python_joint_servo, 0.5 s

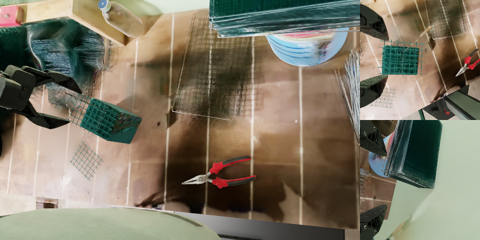R joints 20 -7 -28 -154 18 71 61, 367 -331 294, 77 23 -59, 27 -96 -2, 92. L joints 68 91 40 -115 7 -3 -59, 277 326 172, -13 -34 -93, -93 38 0, 68. Camera 156 -210 805, 13 38 -92, 5 -93 -38
right.servo_j([0.343, -0.117, -0.484, -2.693, 0.322, 1.243, 1.065])
right.gripper.move(0.092)
left.servo_j([1.195, 1.581, 0.694, -2.007, 0.115, -0.044, -1.030])
left.gripper.move(0.068)

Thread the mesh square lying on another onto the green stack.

left.servo_j([1.303, 1.723, 0.630, -1.873, 0.136, -0.105, -0.849])
left.gripper.move(0.058)
